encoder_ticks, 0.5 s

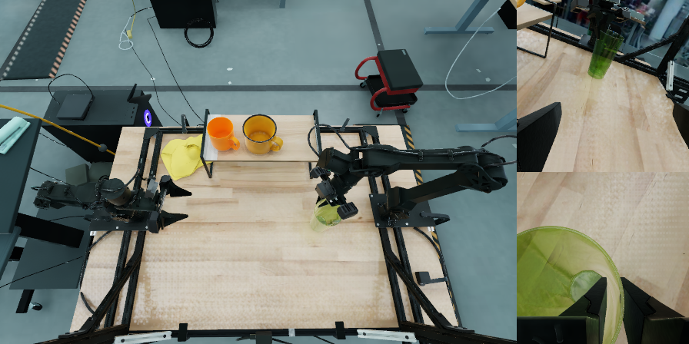R joints -11 69 51 -49 -19 -32, -4 -185 141, -27 40 -87, 90 43 -9, 9. L joints -8 0 8 -18 -5 -23, -18 231 188, -4 -98 -17, -94 -2 35, 80. Camera -255 19 914, 43 -1 -90, -1 -100 0
1918,2833,2624,1493,1828,1689,9,1955,2048,2141,1840,1987,1787,80

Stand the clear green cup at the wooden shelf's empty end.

1919,2831,2653,1461,1829,1690,0,1955,2048,2141,1840,1987,1787,80
